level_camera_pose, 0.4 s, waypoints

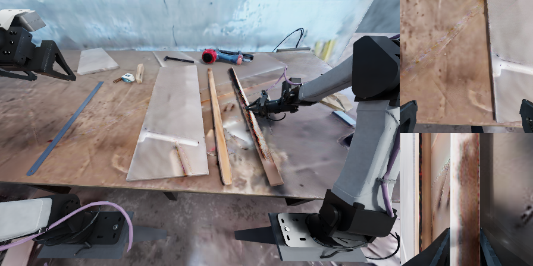R 246 439 498, -73 53 43, 60 80 2, 23. L -351 151 291, 0 88 47, 100 0 -1, 90. Camera 464, 0 78 62, 100 0 0
R561610374427553543560580502023 L412538323500588547600500499090

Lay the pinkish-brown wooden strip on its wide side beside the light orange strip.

R561610375427554541560580502017
